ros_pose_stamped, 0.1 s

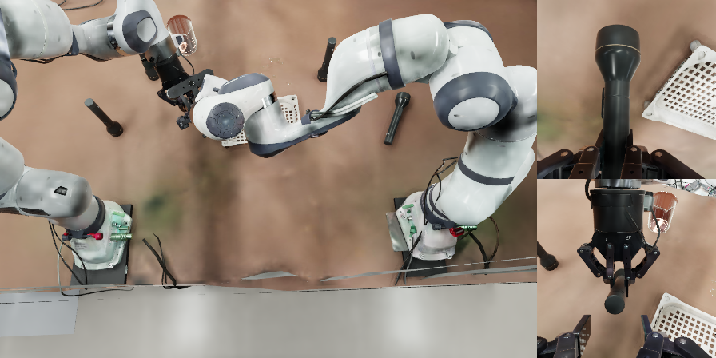R 255 178 267, 52 34 -78, 52 -85 -2, 54. L 327 228 164, -45 -25 -86, 50 -87 -1, 22. Camera -232 -19 1112, 31 0 -95, -3 -100 -1
right_pose: {position: {x: 0.2551, y: 0.1776, z: 0.2674}, orientation: {x: -0.910, y: -0.254, z: -0.314, w: 0.098}}
right_gripper: {position: 0.0538}
left_pose: {position: {x: 0.3274, y: 0.2281, z: 0.1640}, orientation: {x: 0.930, y: 0.249, z: -0.261, w: 0.063}}
left_gripper: {position: 0.0216}

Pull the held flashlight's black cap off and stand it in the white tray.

right_pose: {position: {x: 0.2620, y: 0.1783, z: 0.2687}, orientation: {x: -0.909, y: -0.249, z: -0.321, w: 0.089}}
left_pose: {position: {x: 0.3293, y: 0.2180, z: 0.1720}, orientation: {x: 0.928, y: 0.256, z: -0.260, w: 0.070}}
left_gripper: {position: 0.0005}
